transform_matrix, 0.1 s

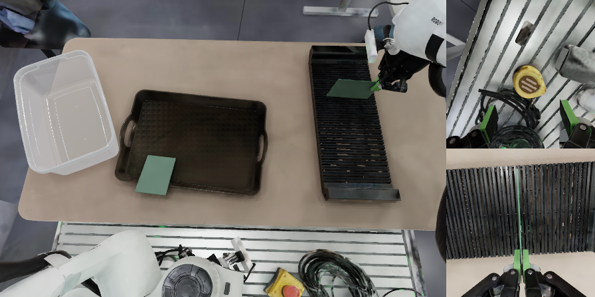R 598 -374 113, 3 14 -99, 100 -1 3, 2. L 113 70 -26, 0 0 -100, -79 -61 -1, 84. Camera 150 18 759, 37 1 -93, 3 -100 0
right matrix: 0.007 1.000 0.027 0.598 0.990 -0.011 0.143 -0.374 0.143 0.026 -0.989 0.113; gripper: 0.002
left matrix: 0.611 -0.791 0.005 0.113 -0.791 -0.611 0.005 0.070 -0.001 -0.007 -1.000 -0.026; gripper: 0.084

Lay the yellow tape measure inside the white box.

right matrix: 0.003 0.999 0.032 0.599 0.989 -0.008 0.150 -0.376 0.151 0.031 -0.988 0.108; gripper: 0.000
left matrix: 0.611 -0.791 0.003 0.113 -0.791 -0.611 0.004 0.070 -0.002 -0.005 -1.000 -0.026
